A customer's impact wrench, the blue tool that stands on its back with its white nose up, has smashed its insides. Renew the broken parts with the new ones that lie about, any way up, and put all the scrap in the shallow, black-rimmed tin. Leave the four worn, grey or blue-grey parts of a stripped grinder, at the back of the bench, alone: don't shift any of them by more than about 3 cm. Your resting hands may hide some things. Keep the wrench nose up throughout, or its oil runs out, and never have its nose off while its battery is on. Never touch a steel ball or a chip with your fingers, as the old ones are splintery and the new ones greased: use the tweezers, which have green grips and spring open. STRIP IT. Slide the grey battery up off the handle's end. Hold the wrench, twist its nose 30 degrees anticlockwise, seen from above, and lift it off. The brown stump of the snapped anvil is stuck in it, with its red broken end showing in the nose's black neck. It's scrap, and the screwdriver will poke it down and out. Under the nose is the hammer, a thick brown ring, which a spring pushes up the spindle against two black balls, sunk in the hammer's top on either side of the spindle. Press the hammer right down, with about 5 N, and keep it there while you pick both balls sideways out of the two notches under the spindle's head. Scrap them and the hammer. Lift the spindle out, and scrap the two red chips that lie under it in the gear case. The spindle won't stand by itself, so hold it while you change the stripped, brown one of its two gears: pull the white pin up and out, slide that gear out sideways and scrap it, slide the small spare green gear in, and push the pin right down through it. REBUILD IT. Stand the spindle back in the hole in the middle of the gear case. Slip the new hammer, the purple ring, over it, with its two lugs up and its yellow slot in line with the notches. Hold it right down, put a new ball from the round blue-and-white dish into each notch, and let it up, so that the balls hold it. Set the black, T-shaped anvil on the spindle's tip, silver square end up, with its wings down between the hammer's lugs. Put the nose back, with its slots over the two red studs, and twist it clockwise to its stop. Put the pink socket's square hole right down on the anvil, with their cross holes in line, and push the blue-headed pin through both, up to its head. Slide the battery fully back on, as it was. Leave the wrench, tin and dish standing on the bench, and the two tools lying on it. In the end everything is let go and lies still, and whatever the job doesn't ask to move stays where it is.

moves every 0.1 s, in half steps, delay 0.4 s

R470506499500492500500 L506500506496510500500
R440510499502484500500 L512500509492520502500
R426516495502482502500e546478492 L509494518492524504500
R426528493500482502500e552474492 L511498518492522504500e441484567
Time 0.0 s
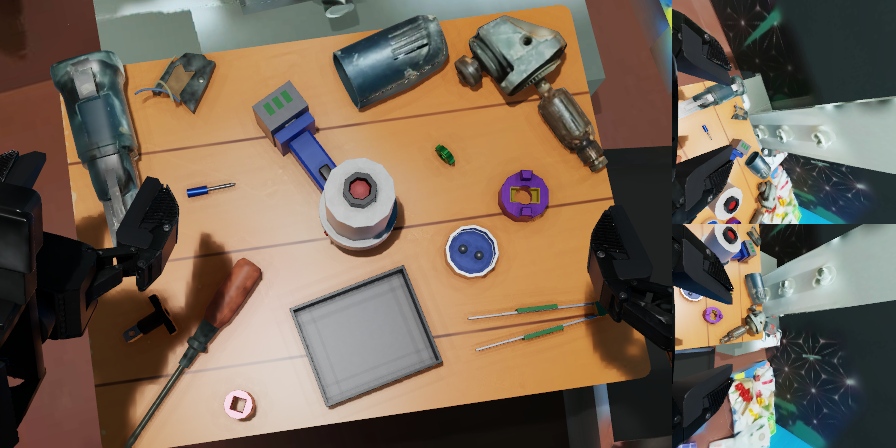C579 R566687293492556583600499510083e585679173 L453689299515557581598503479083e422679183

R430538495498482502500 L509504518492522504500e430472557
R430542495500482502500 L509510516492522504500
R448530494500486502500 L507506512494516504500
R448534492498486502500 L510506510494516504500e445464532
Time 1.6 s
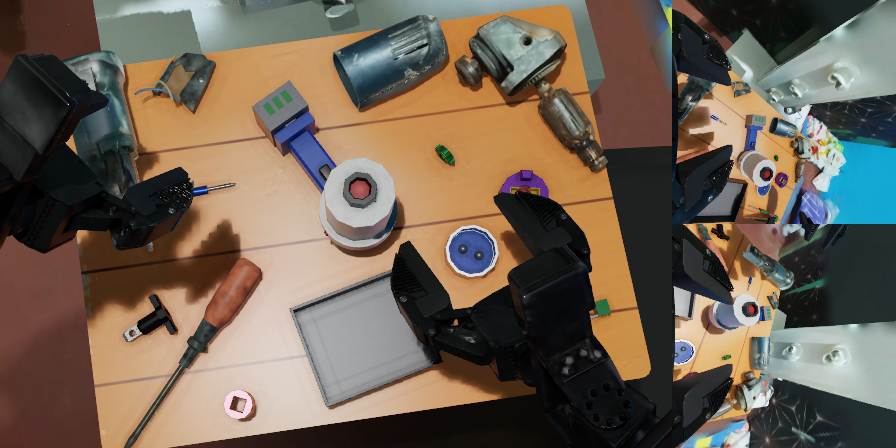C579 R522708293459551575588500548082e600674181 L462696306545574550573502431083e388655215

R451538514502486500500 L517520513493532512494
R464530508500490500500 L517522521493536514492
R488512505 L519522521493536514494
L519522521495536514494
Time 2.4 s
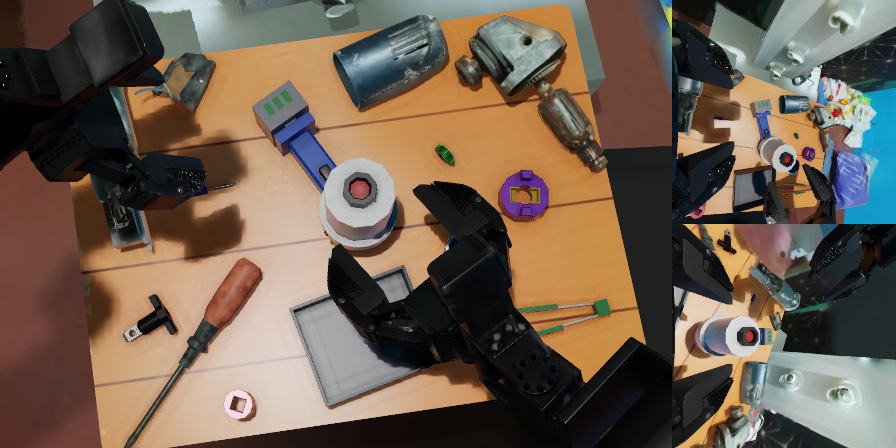C579 R507719296448550569580500561082e596677189 L467703310549584524543501410075e388644235

L517526519501536516495
L517526517501536516493
L517526519501536518495
L517526519501538518495
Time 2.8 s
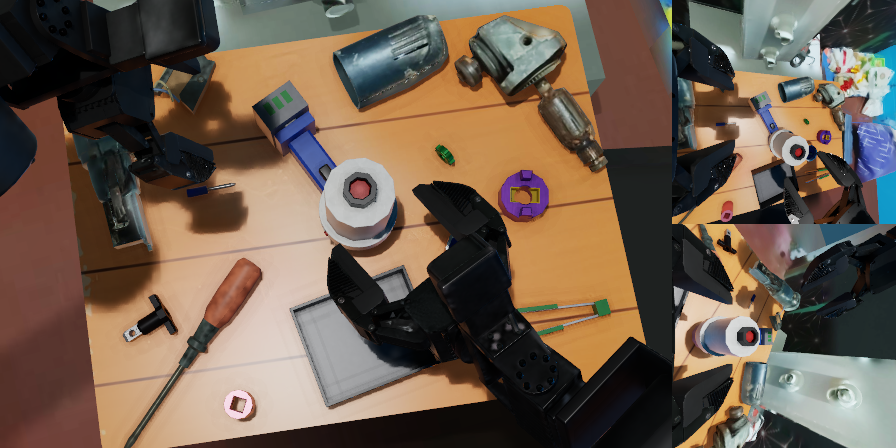C579 R506719296447550569580500561082e596677189 L472709314543590507514501401072e395641247

L517526517503538516500
L513528517505536516500
L513528517505536516500
L515526517505536516500
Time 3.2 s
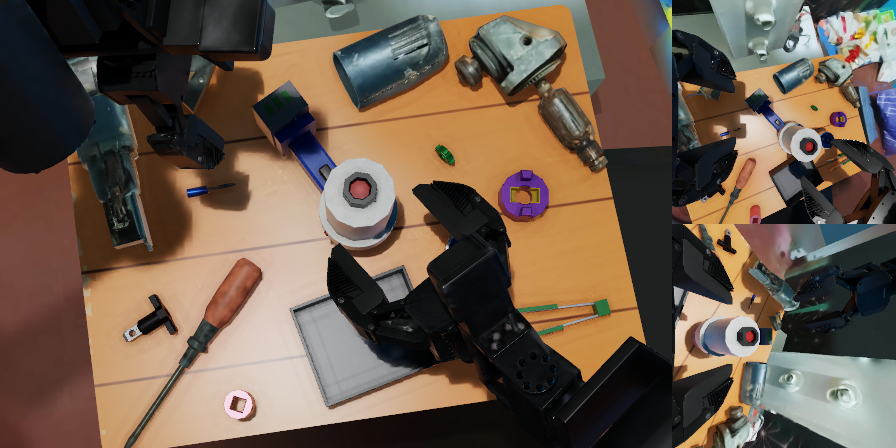C579 R506719296447550569580500561082e596677189 L475714317533594497488501401065e402639256

L515526517507536516500
L515528517509536514500
L515528515509536514500
L506516510504522510500
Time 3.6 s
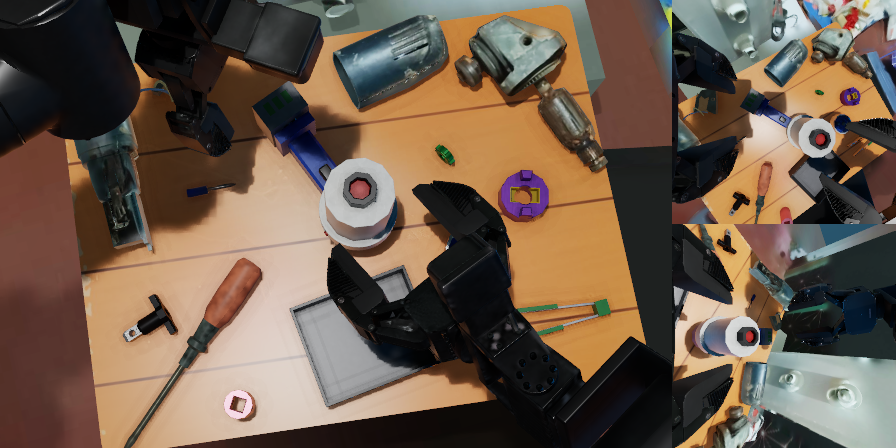C579 R506719296447550569580500561082e596677189 L478720320521597493462501408063e411638262

L506514508504518508500
L505518512506522508500
L508518508506522508500
L504510506504512504500
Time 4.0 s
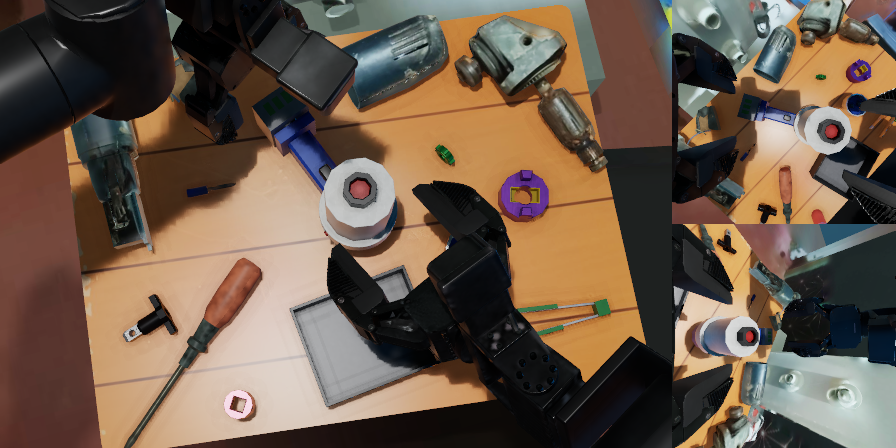C579 R506719296447550569580500561082e596677189 L481725323511599494442502419063e418638266

L504508506502510504500
L502510506504512504500
L504510504504514504500
L502512504504514504500
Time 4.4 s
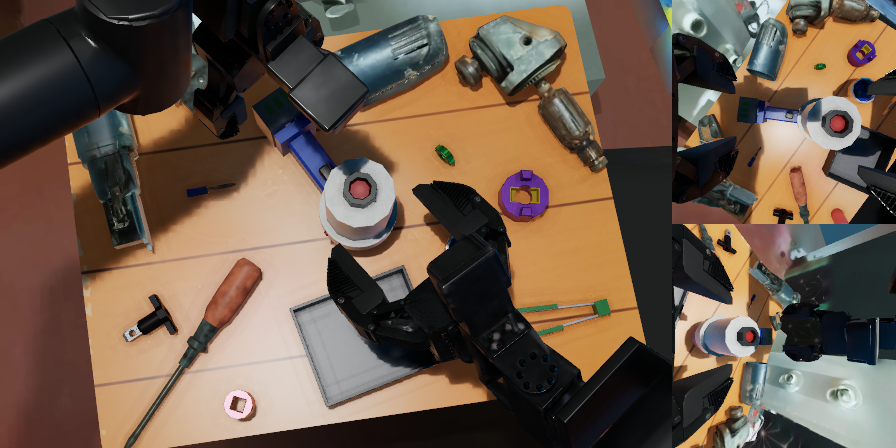C579 R506719296447550569580500561082e596677189 L483728324505600496430501429063e422638268

L502510506504514504500
L502508504504510504500
L500504504
hold
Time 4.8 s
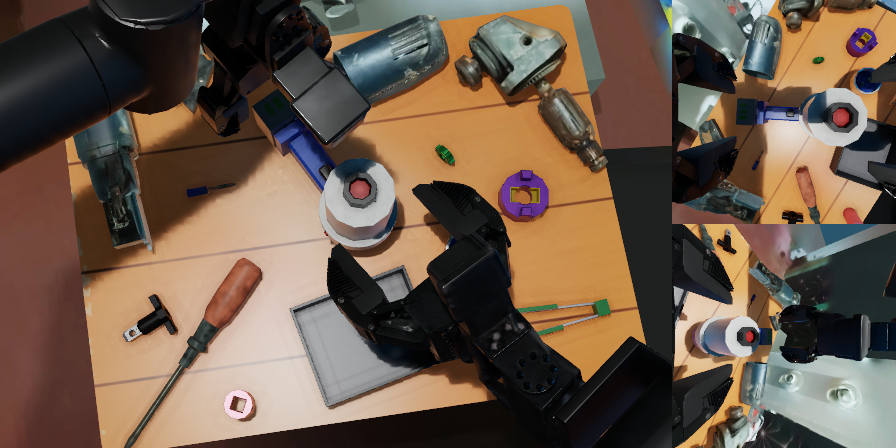C579 R506719296447550569580500561082e596677189 L483730325502600498425500434063e424638269

hold
hold
L504518500
L508534498
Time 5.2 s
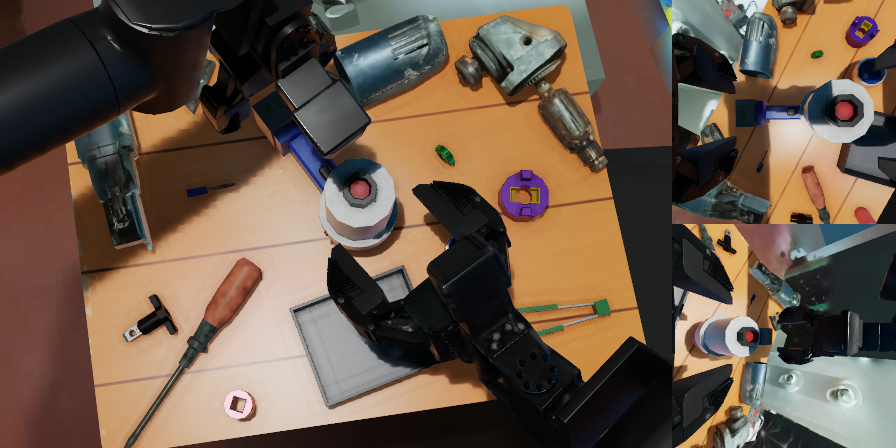C579 R506719296447550569580500561082e596677189 L484732326500600500421500439063e426638269

L506534492
L502530494
L502526498
L500524496
L500520494
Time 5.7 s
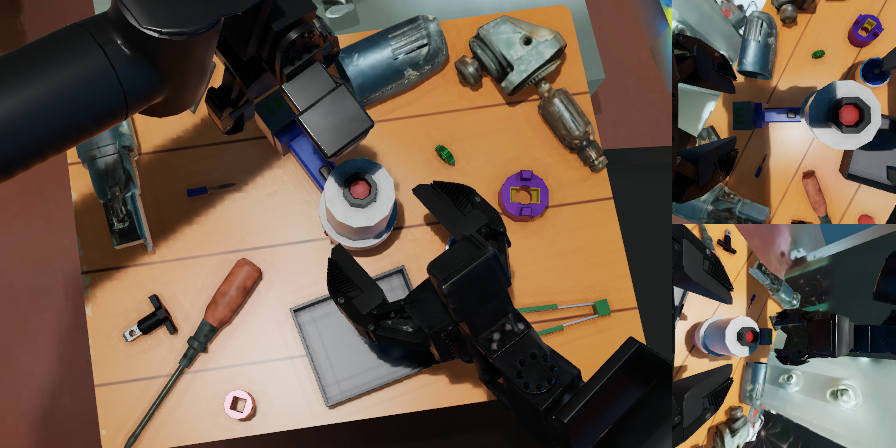C579 R506719296447550569580500561082e596677189 L485735326500600501421501439063e427640269

L500516496
L500514496
L500514498
L500516498
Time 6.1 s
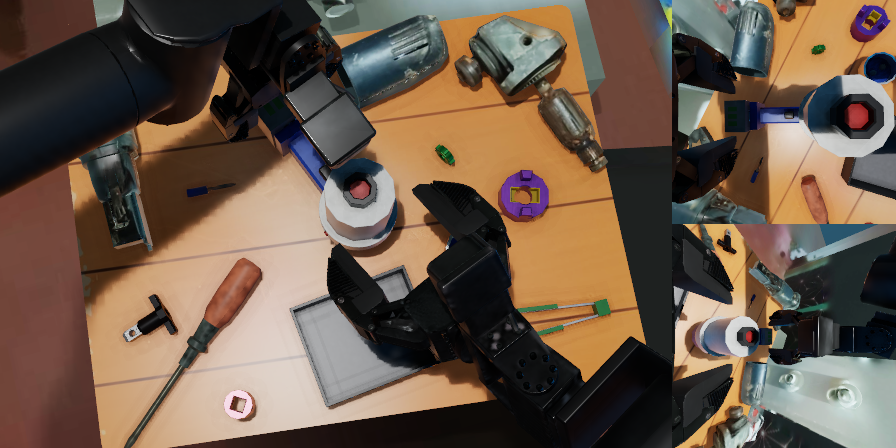C579 R506719296447550569580500561082e596677189 L485740326500600501421501439063e429642269

L500518496
L500512496
L500506496498502500471
L500502498498502500471
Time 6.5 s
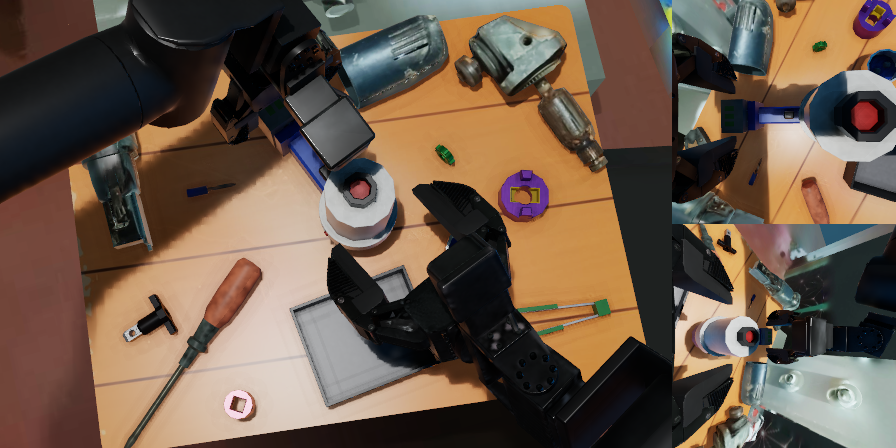C579 R506719296447550569580500561082e596677189 L485742326500600501421501439063e430643269

L500502498500500500476
L500502498500500500487
L500502498500500500487
L500502498500500500487
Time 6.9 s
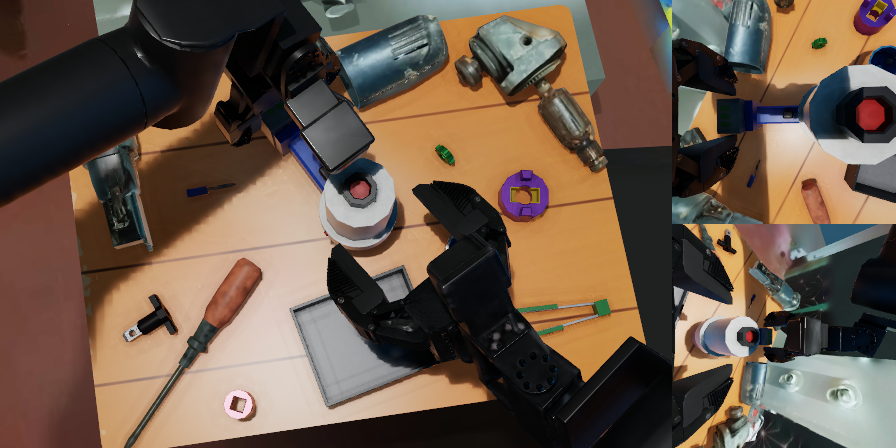C579 R506719296447550569580500561082e596677189 L485744326500600500420500440053e431643269

hold
hold
hold
hold
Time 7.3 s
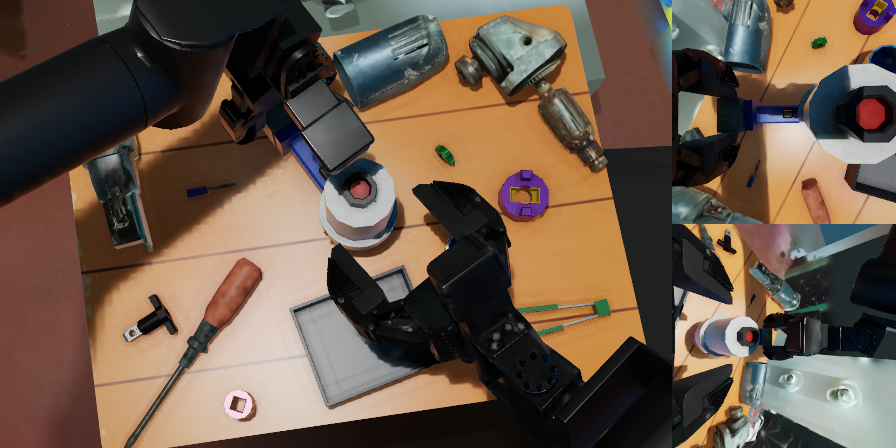C579 R506719296447550569580500561082e596677189 L485744325500600500420500440048e431643269

L500490498
L500478498
L502448500
L504420506
L482418511
L458430508
L440480505
L446518504
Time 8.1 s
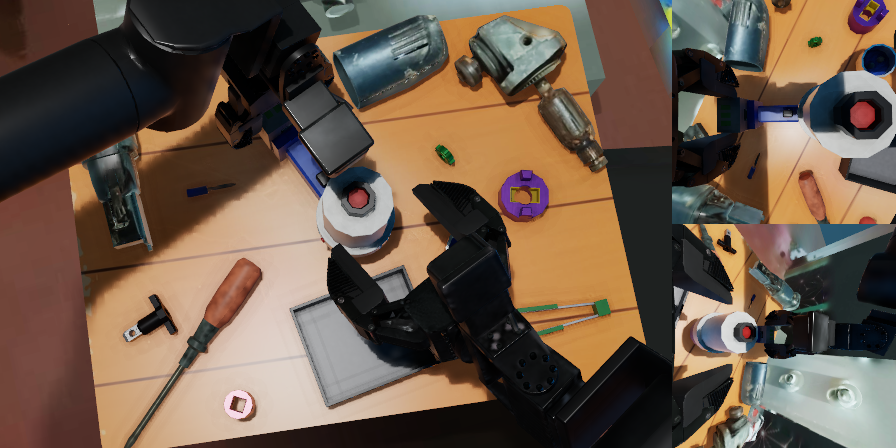C579 R506719296447550569580500561082e596677189 L484739324499600499420499440048e428641269

L450538498
L468526497
L484524501
L492528502
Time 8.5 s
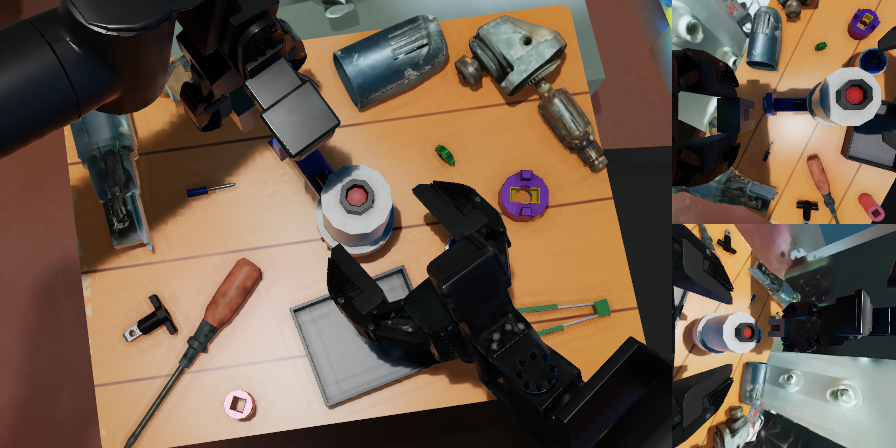C579 R506719296447550569580500561082e596677189 L477730325500600501420501440048e419637268

L490532500
L494526500
L498520502
L498516502
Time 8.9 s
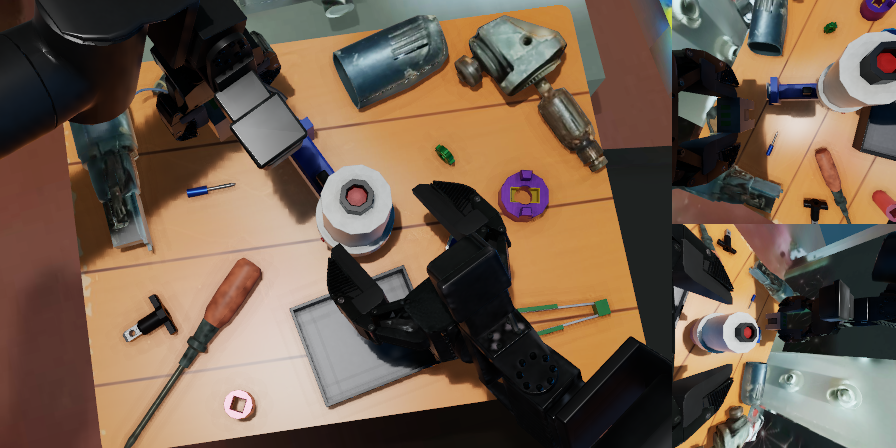C579 R506719296447550569580500561082e596677189 L471736324500600501420501440048e417639266

L498512502
L500506502
L500506502
L500510502
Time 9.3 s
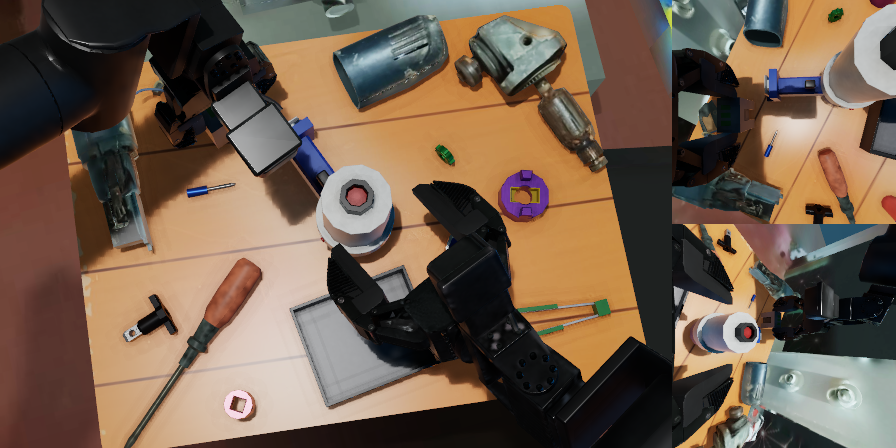C579 R506719296447550569580500561082e596677189 L470742324500600500420500440048e419641266

L500512502
L500508502
L500502504500500500514
L500500502500500500514
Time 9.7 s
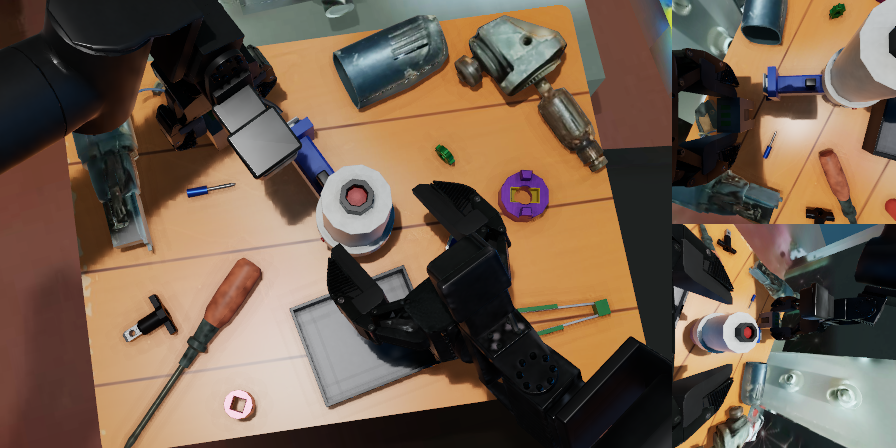C579 R506719296447550569580500561082e596677189 L470743324500600500420500440048e420642266

L500500502500500500512
L502498502500500500506
L500498502
hold
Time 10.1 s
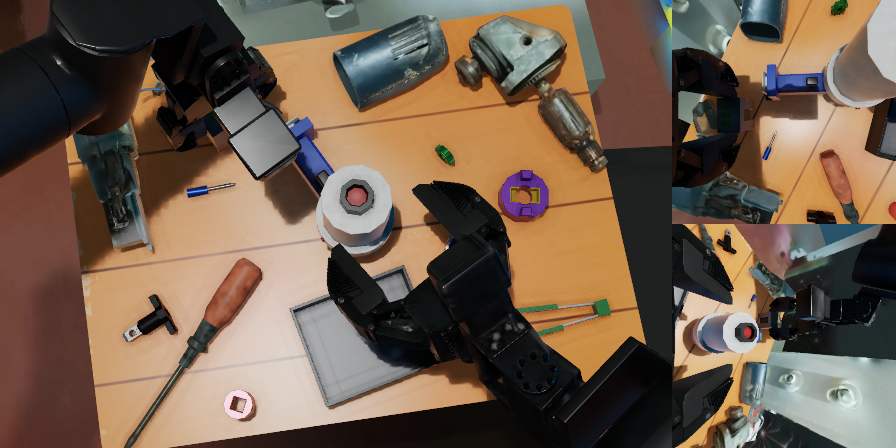C579 R506719296447550569580500561082e596677189 L470745324500600500420500440052e421642266

hold
hold
hold
hold
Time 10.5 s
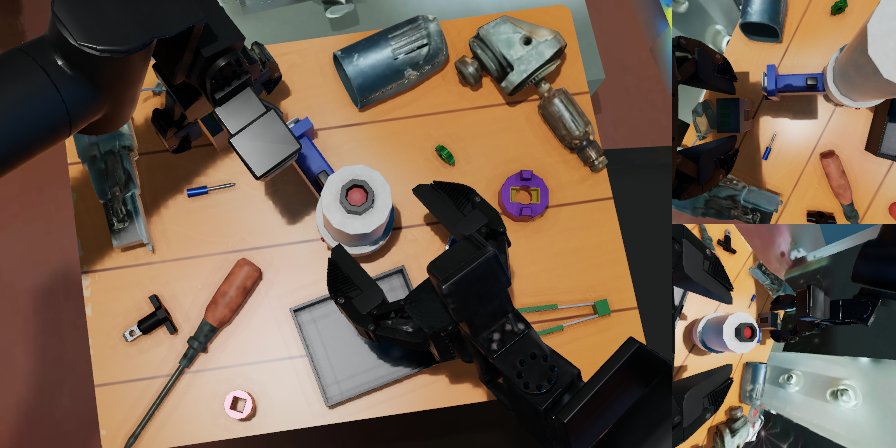C579 R506719296447550569580500561082e596677189 L470745324500600500420500440061e420642266

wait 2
L500482500
L500466500
L512444501498500496500
L524430501494500494500
L544450502489500488500
L554478502487500487500
L550494496486500491500
L540496496490500492500
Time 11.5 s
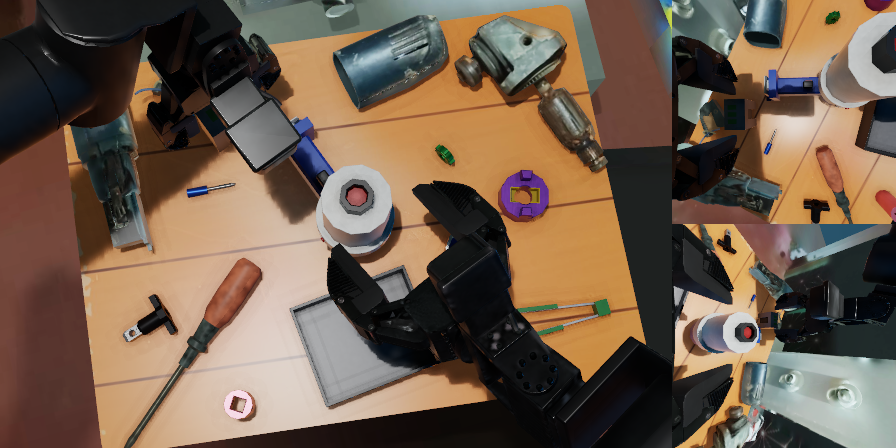C579 R506719296447550569580500561082e596677189 L471738323501600498420499440061e419640266

L526500499494500494500
L518506497494500496500
L518510493494500496500
L518512493494500496500
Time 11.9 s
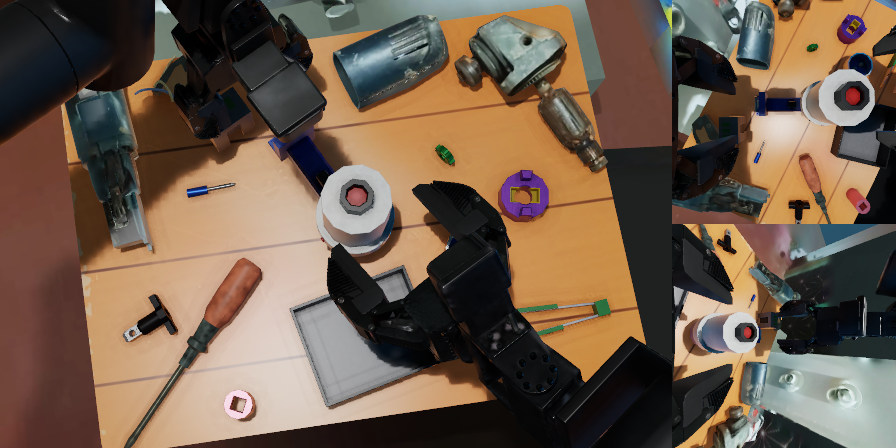C579 R506719296447550569580500561082e596677189 L480732323508599489420500440061e424639269

L514512495496500496500
L514510495496500496500
L514508495
L514508495496500496500
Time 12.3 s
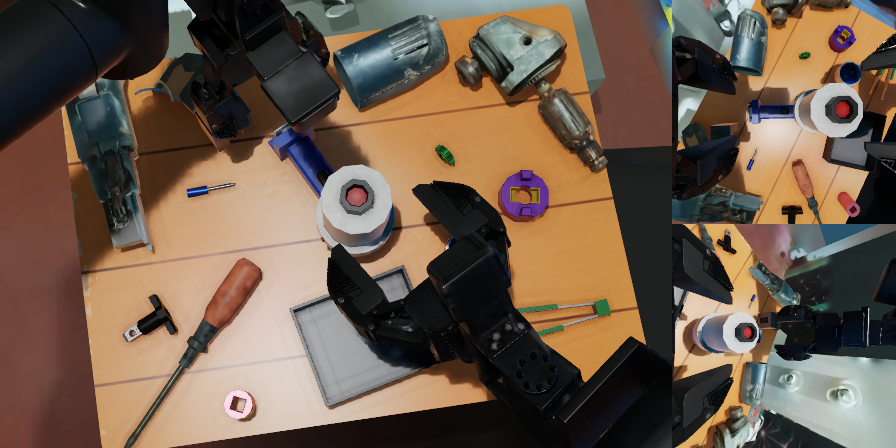C579 R506719296447550569580500561082e596677189 L483733323511598486420500440061e428640270

L512508495
L506506496
L504504496
L502502498
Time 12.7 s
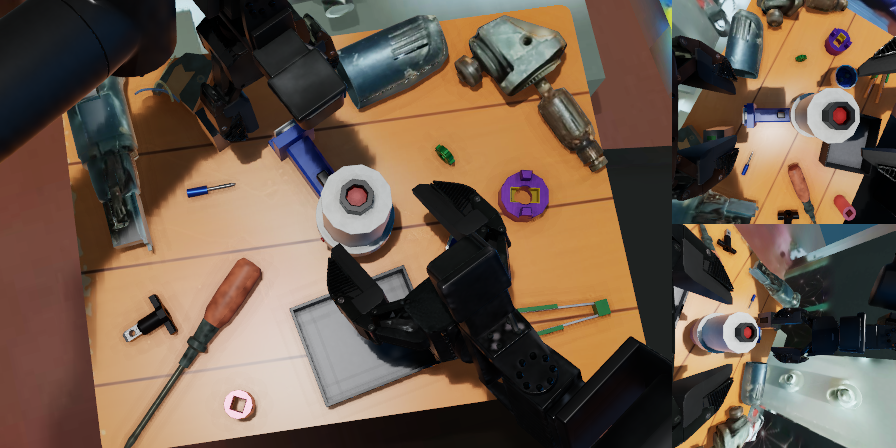C579 R506719296447550569580500561082e596677189 L486734322513598483420500440061e431641270

hold
hold
hold
hold
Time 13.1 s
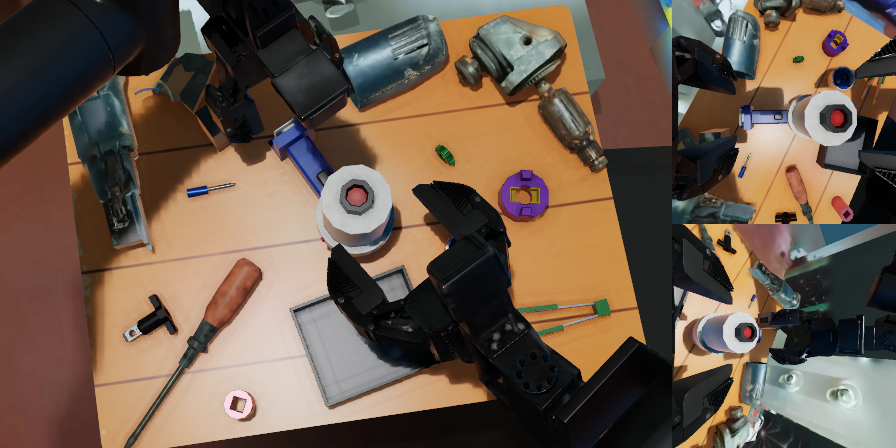C579 R506719296447550569580500561082e596677190 L487735322514597482420500440061e433642270

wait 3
R492514506500502500500 L502516492498502500500
R486526511500504500500 L503528484
R488526507 L501528484
R492520508 L499524488
R493516512 L502522494
R491514512 L502520494
R492514508 L500516494
R494510506 L500512496
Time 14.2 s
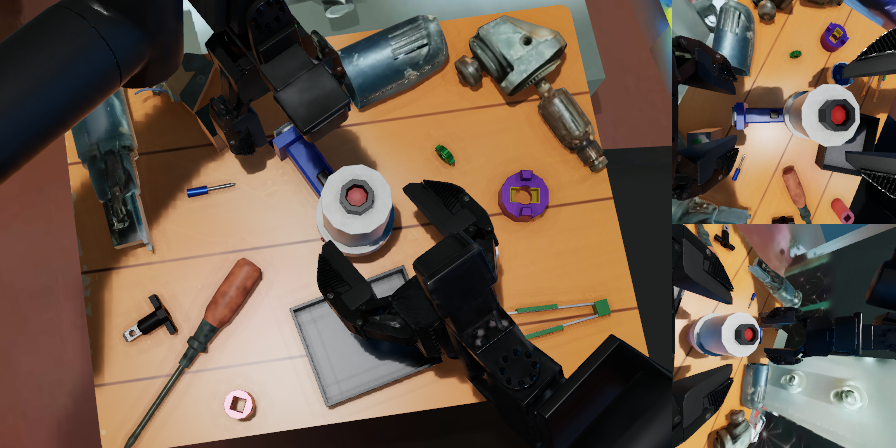C579 R504722297449550570581500559082e593679190 L488739320515597481420500441061e434643269

R496508504 L500514496
R494508506 L500514496
R494510508 L500514496
R494508506 L500512496
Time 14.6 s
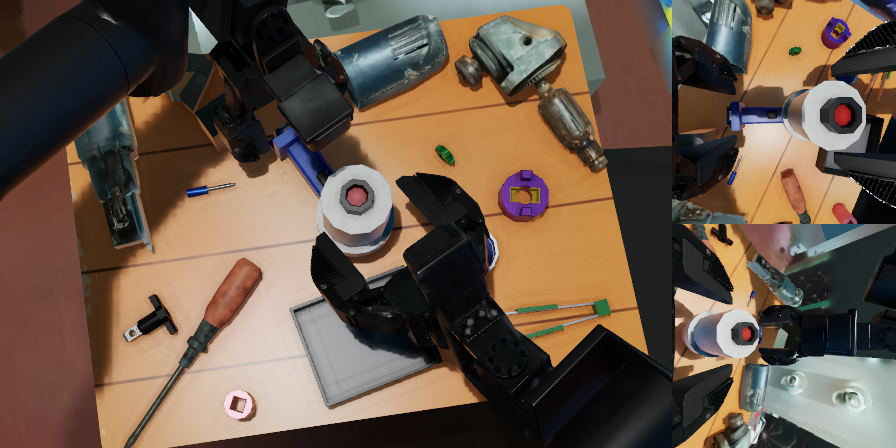C579 R503725299449550570581500559082e591680192 L488743319515597481420500441061e435645269

R498504502500502500469 L500506498500502500469
R500500500500502500469 L498504498500502500469
R500502500500500500472 L498502500500500502475
R500502500500500500483 L498502500500500502487
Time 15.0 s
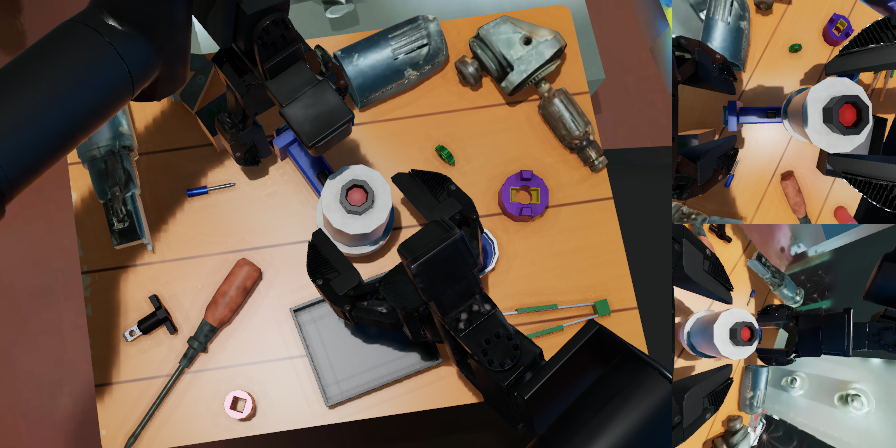C579 R502726301449550570581500559082e590680193 L489745319515597481420500440061e437646269

R500502498500500500487 L498502500500500502487
R500502498500500500487 L498502500500500500487
R500500498500500500487
hold
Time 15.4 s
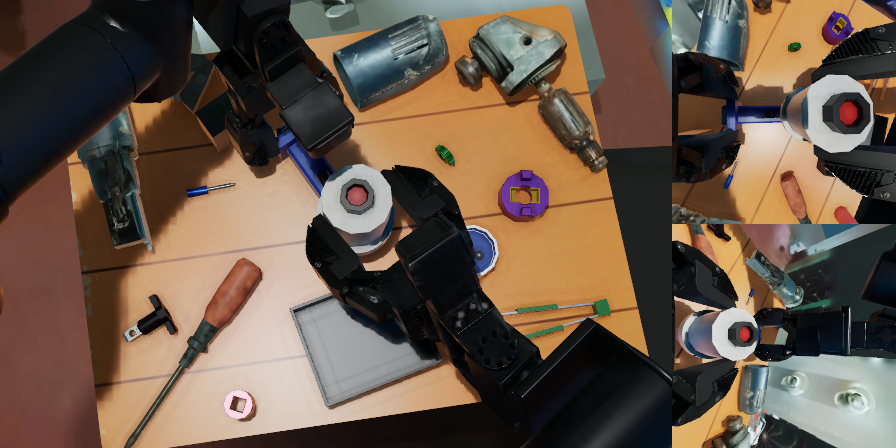C579 R502727301449549570581500559065e590681193 L489745318515597481419500441044e437646269

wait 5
R498500498500486498490
R496500498500474498490
R496500498500468500490
R496500498500468500490
R496500498500466500490
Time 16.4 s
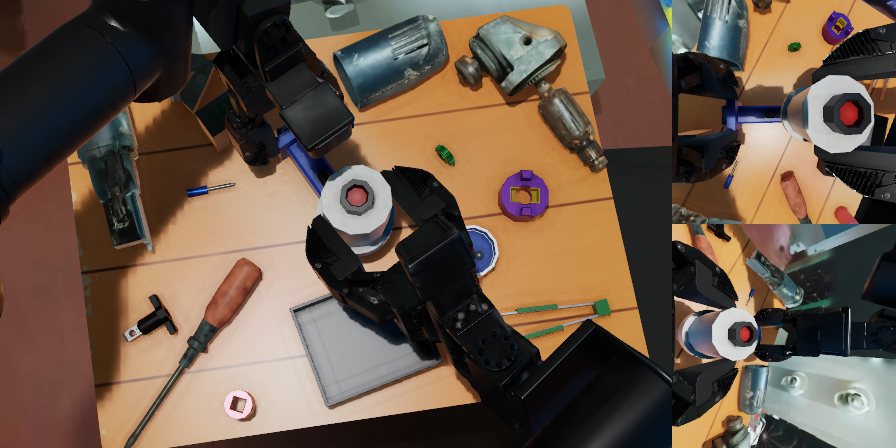C579 R502727301448549570580500560065e590680194 L489745318515597481419500441044e437646269

R496502498500466500490
R498502498500472500490
R498500498500476500490
R498500498500476500490
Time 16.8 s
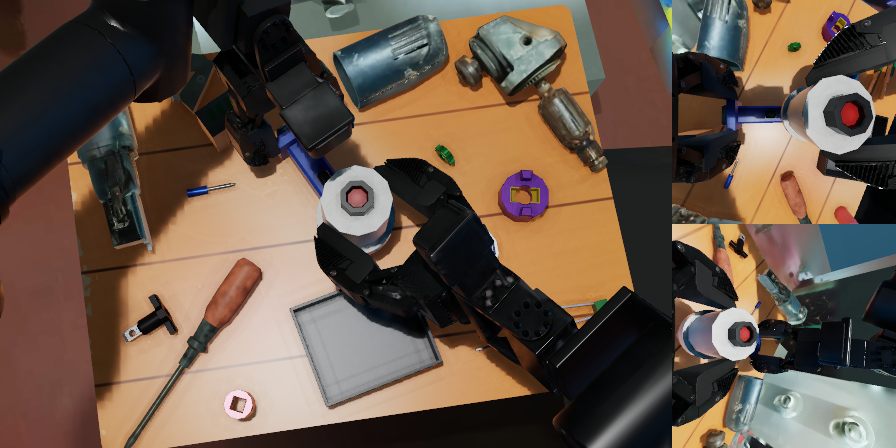C579 R501727300434550557565499576065e597677200 L489745318515597481419500441044e437646269

R498502498500474500490
R500492500500484500490
R500484502
R498470502
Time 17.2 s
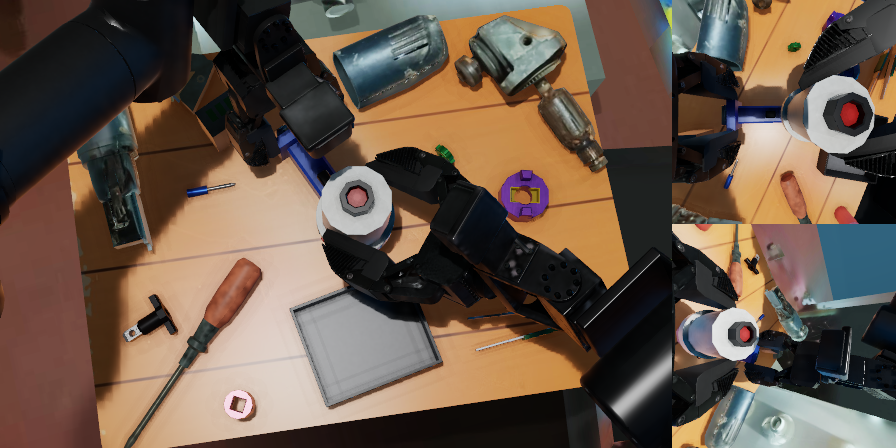C579 R500727299425549544550499586065e601674206 L489745318515597481419500441044e437646269

R498460502
R498448502
R498442504
R498456508
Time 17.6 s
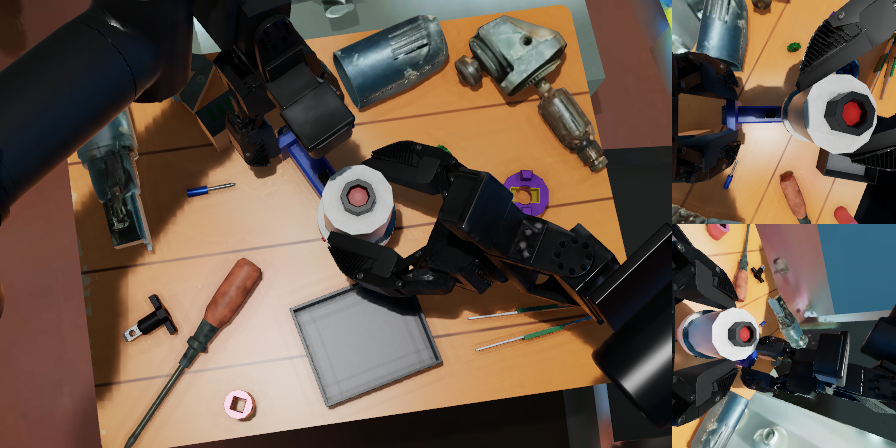C579 R500726299421550535540499592065e602672211 L489745318515597481419500441044e437646269

R498478506
R500494504
R498494504
R498494504
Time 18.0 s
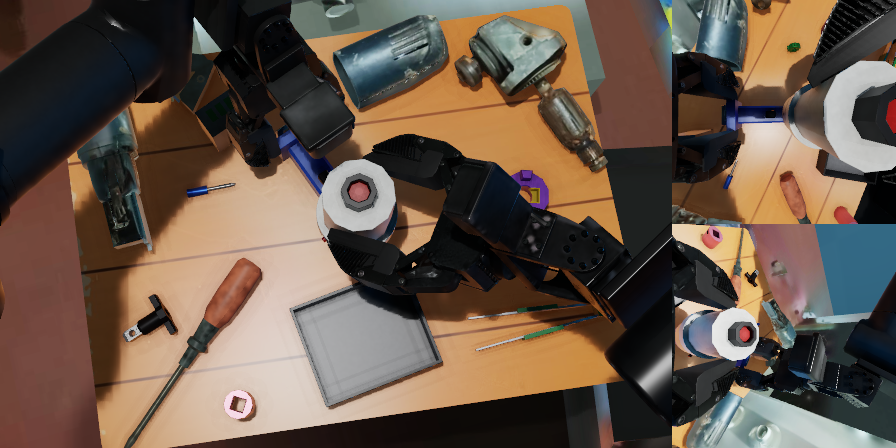C579 R500718298421550534540500592065e604671211 L489745318515597480419501441044e437646269

R498494504
R498494504
R498494504
R500496502
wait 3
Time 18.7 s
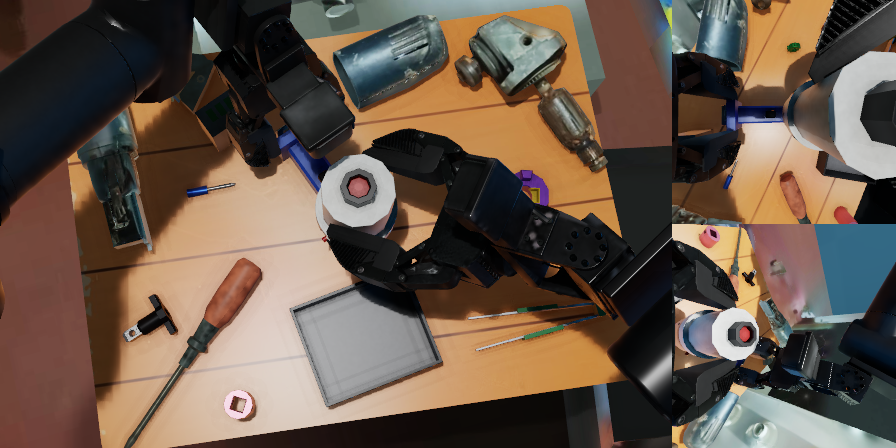C579 R500716299421550535540500592065e605670211 L489745318515597480419501441044e437646269

L498500500500500502514
L498500500500500502514
L500500500500500500512
L504498498500502498506
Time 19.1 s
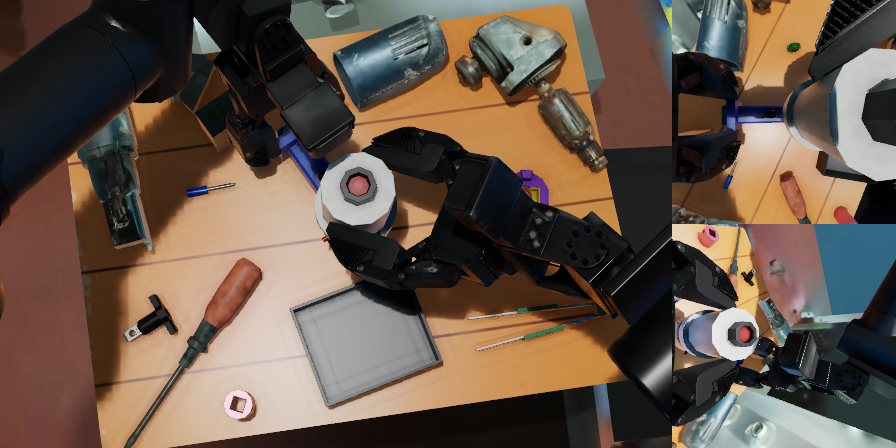C579 R500716299421550535540499592065e605670212 L489745318515597480419501441044e437646269

hold
hold
hold
hold
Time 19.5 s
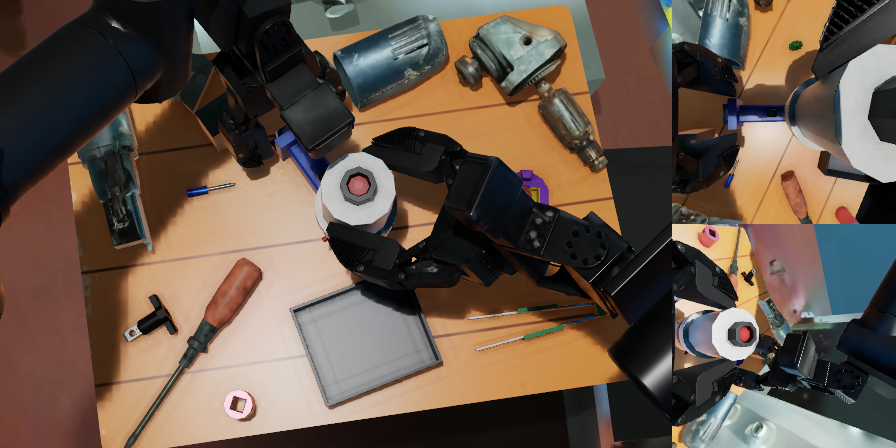C579 R500716299421550535540499592065e605670212 L488746318514597481419500441056e437646269

L498476504
L496454506
R500474500 L496450510502490490500
R500446500 L498456504503482480500
R498426502 L490472494501476476500
R500424502 L493484484501476472500
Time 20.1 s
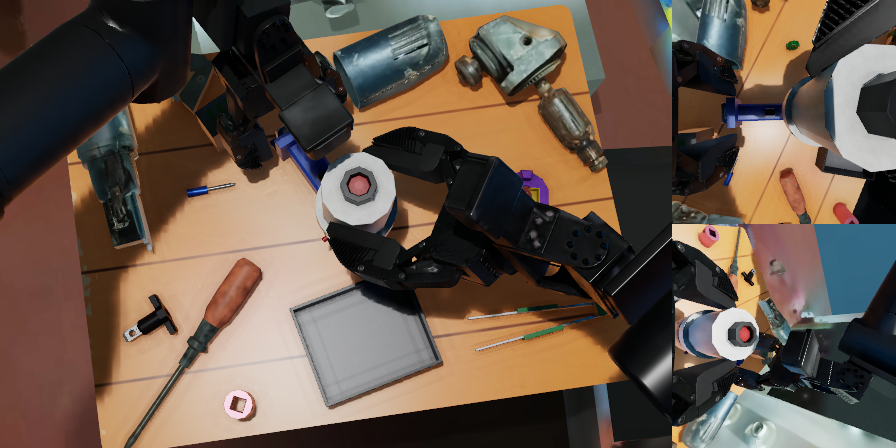C579 R500716299421550535540499592065e605670212 L488743318514597480419500441057e435645268

R505448474 L493492480501476474500
R510472448 L493496480499478478500
R509492432 L495496484499482482500
R507510434 L495498484499482484500
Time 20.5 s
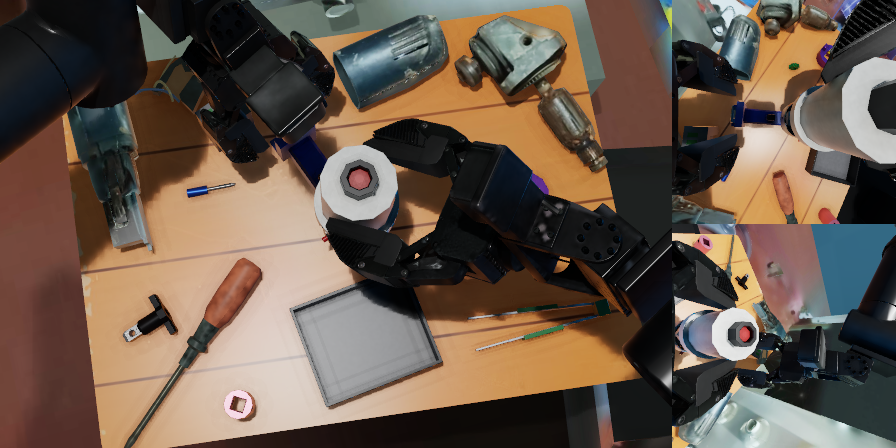C579 R500706298420550534540500592065e607669212 L488735318530594484428512432057e422644265

R509528438 L495498484499480484500
R509540434 L495498484499480484500
R507550442 L495498484499480484500
R504558448498500498490 L495498484499480484500
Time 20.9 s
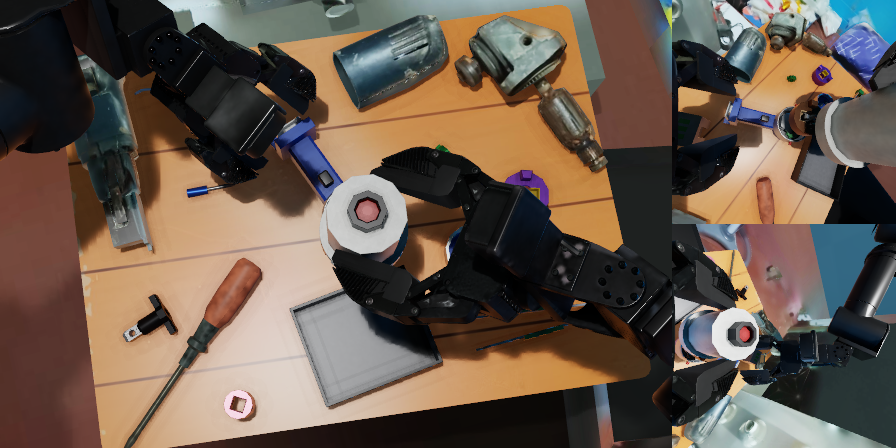C579 R502701289420549535540499592065e611666207 L487734315546588490442522422057e410645258

R506566454 L493500482497480484500
R504572462 L493500480497476484500
R505578472 L493500480497472482500
R505562482 L495502482497480488500
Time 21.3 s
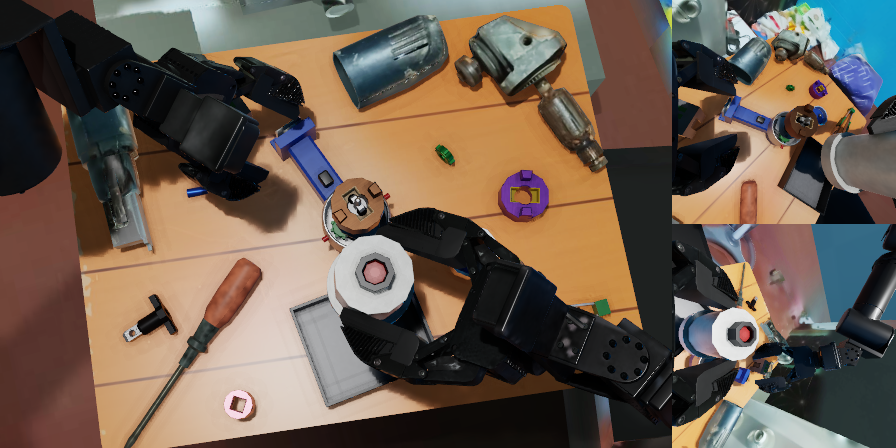C579 R503706278420549535540499592065e615663198 L486733313556583497455527415057e403646252

R502548490 L493502480495478488500
R500542496 L495498482495470482500
R500546496 L489502474493464484500
R502548496 L489504472493464486500
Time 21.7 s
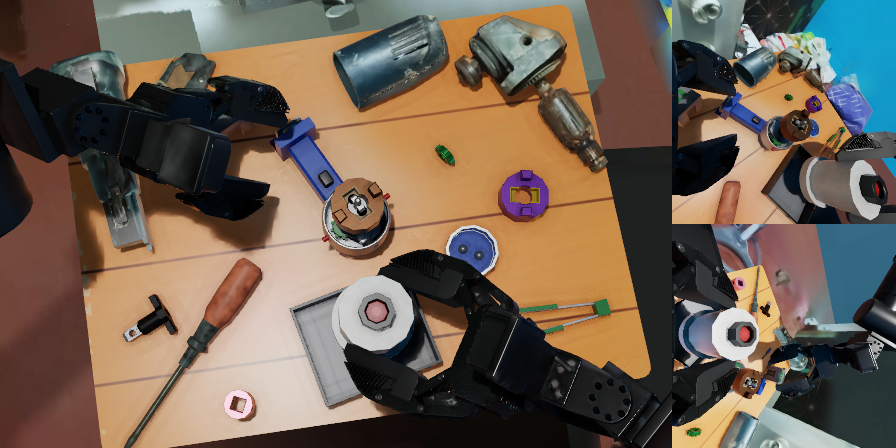C579 R504721271421550535540499592065e615664192 L485733310566575508475531408057e396647244

R500548498 L493502472491466486495
R500546498 L491504472489464486495
R500528498 L493502474490464490494
R502512498 L493504472488464493500
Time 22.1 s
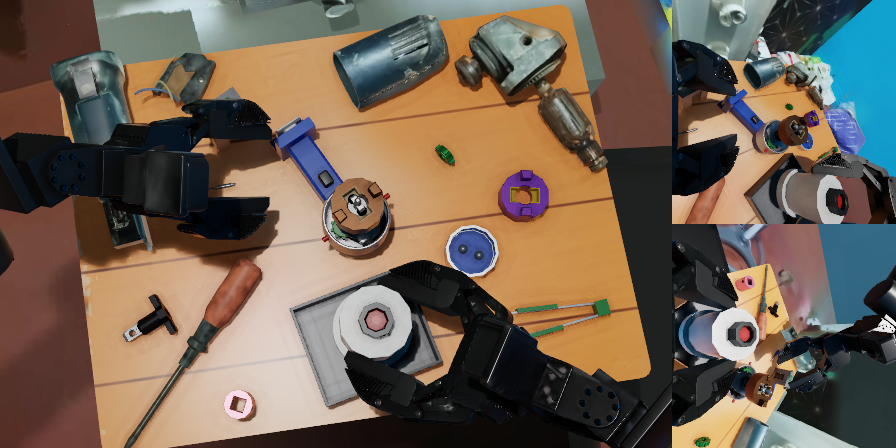C579 R504729271421550535540499592065e613666191 L484732307570568521500530405057e390646236

L495502474488464493495
L493504472486466495500
L493504472484466499500
L493502474484466499500
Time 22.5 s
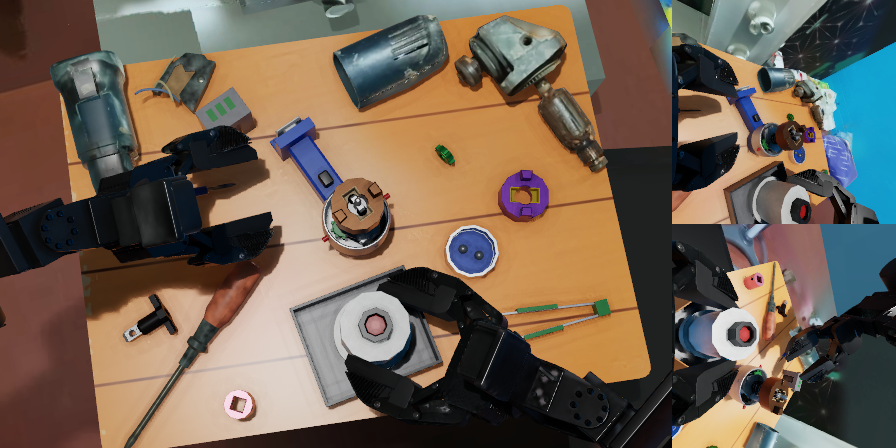C579 R505735270421550535540499591065e610668191 L482733303569564534524524406053e386645230

L495500474482466501500
L493504474480466503500
L497500476480470505500
L497502476478470507500
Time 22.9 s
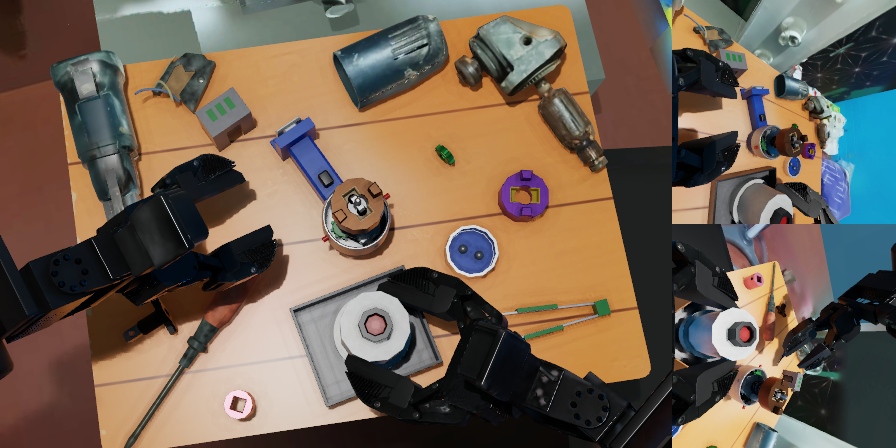C579 R505735270421550535540499591065e610668191 L480733298559566546551513415049e384645225

L497500478476472509495e518526507
L497500478474474511495e523530511
L497500482475476513500
L499502482473478513500
